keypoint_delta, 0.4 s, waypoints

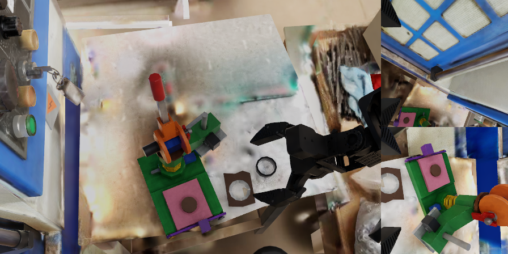R 122 940 273, -69 72 0, 0 0 100, 108. L -209 511 -73, -32 84 44, 81 0 59, 108. Camera 1039, 0 93 37, 100 0 0

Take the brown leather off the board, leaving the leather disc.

done
